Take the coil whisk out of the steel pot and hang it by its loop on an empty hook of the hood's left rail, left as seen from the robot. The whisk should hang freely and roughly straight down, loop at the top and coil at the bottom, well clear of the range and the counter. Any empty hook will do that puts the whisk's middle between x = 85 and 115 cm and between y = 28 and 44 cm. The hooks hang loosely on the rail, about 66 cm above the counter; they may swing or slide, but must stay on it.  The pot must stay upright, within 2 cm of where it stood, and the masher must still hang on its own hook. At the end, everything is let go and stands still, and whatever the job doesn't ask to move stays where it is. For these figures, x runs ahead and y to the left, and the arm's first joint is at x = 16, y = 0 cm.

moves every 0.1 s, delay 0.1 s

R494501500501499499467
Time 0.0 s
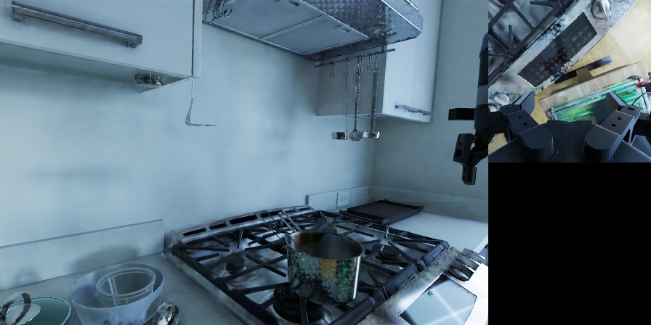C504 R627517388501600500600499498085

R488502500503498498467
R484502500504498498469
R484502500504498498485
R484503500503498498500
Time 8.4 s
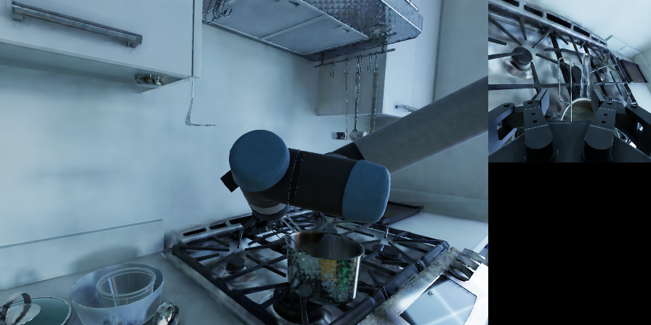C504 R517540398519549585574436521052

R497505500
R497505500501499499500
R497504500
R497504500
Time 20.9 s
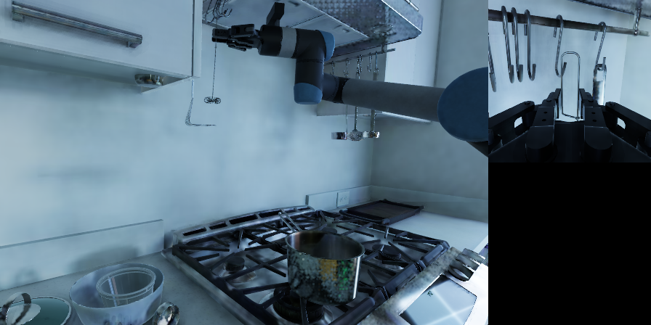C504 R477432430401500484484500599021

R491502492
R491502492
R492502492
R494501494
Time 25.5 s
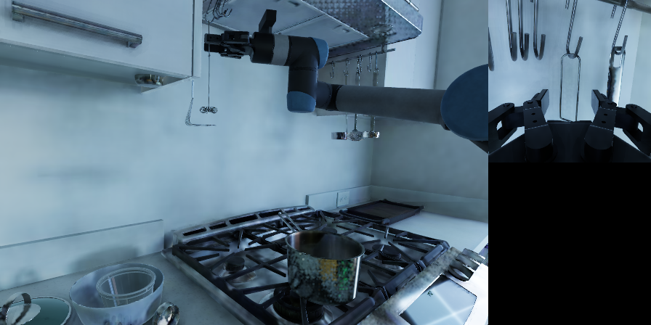C504 R473438426401500484484500599052

R517500504
R516500504
R516500505
R517500505
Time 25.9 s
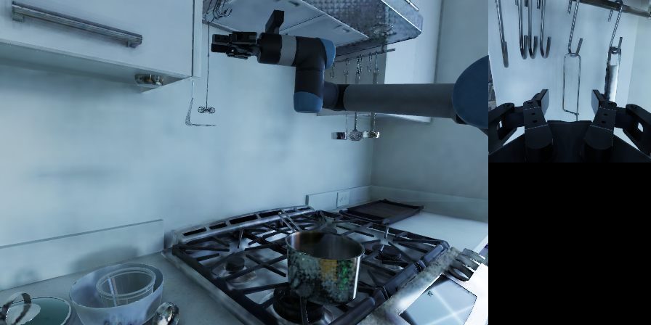C504 R478438426401500484484500599052

R518500505
R517500505
R516501505
R515501505
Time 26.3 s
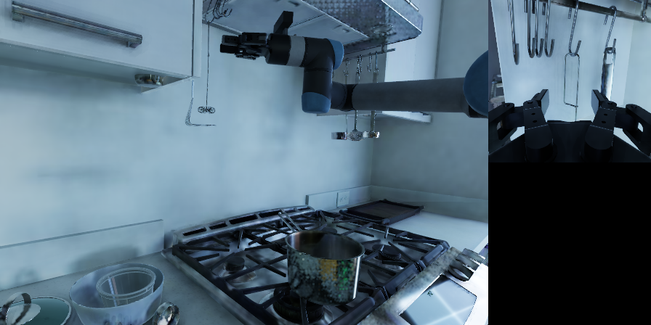C504 R483438427401500484484500599052

R514500504
R512500504
R509500504
R509501504
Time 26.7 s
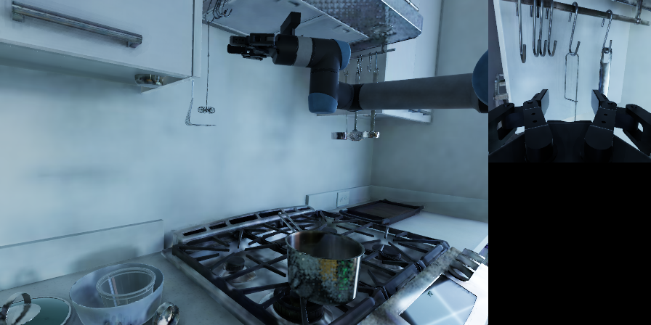C504 R488438428401500484484500599052

R509501504
R509501503
R508500503
R507500503
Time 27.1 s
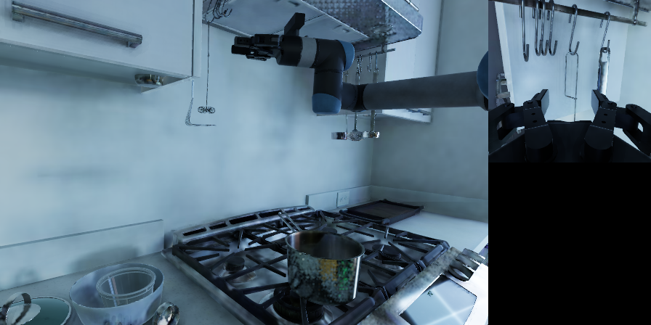C504 R490438428401500484484500599052

R507500504
R506501504
R506501503
R505501503
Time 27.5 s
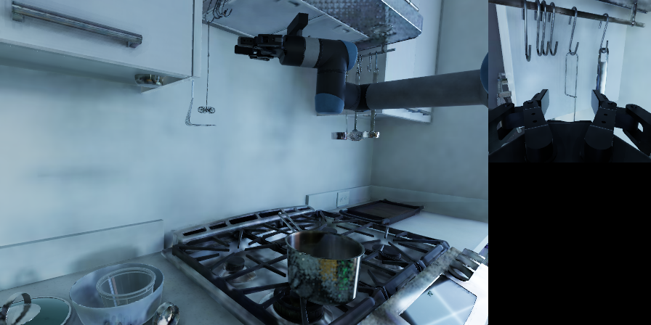C504 R492438429401500484484500599052

R505500503
R505500503
R505501503
R504501503
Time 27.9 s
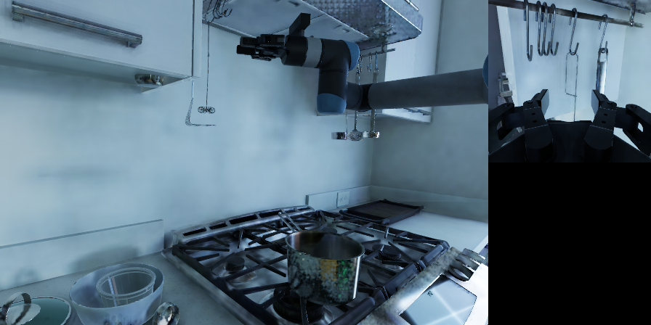C504 R494438429401500484484500599052

R504501503
R504500503
R504501503
R504500503
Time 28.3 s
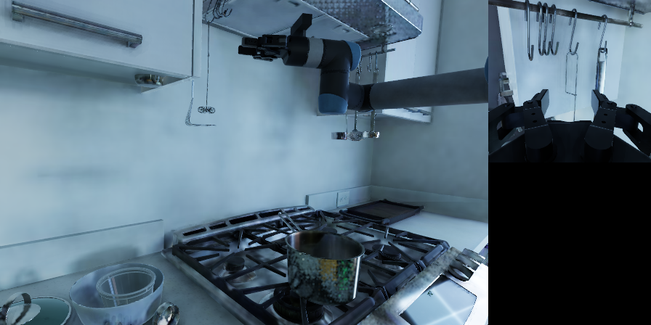C504 R495438429401500484484500599052

R504501503
R504500503
R504501503
R504501503
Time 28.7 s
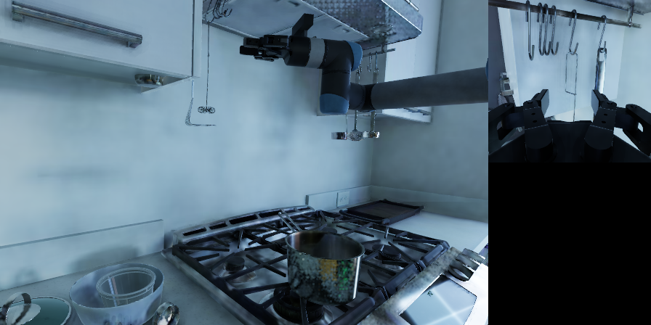C504 R496438429401500484484500599052

R503501503
R502501502
R501500502
R501500502
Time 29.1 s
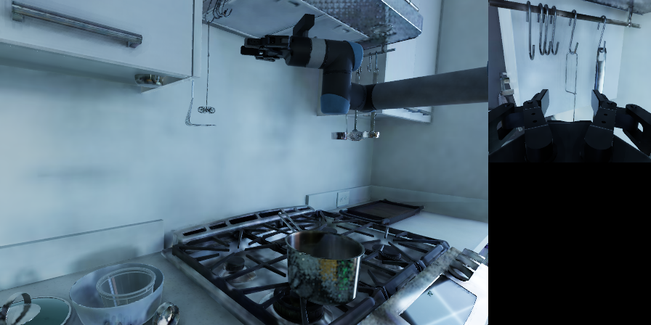C504 R496438429401500484484500599052

R501500502
R501501502
hold
hold
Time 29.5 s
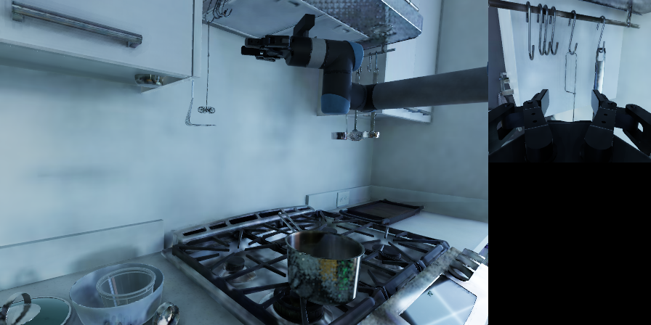C504 R497438430401500484484500599052

hold
hold
hold
hold
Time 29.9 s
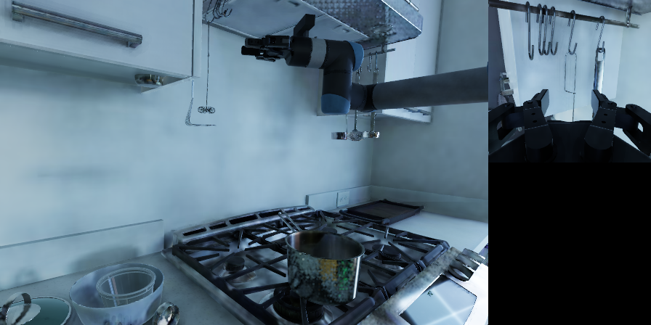C504 R497438430401500484484500599052

hold
hold
hold
hold
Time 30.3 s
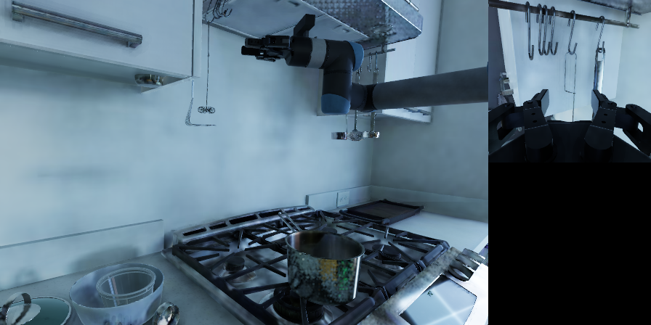C504 R497438430401500484484500599052

hold
hold
hold
hold
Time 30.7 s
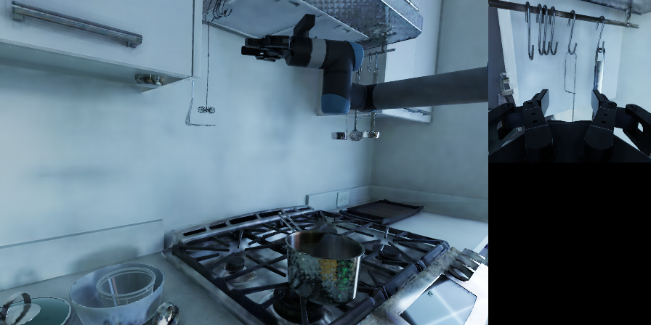C504 R497438430401500484484500599052

done
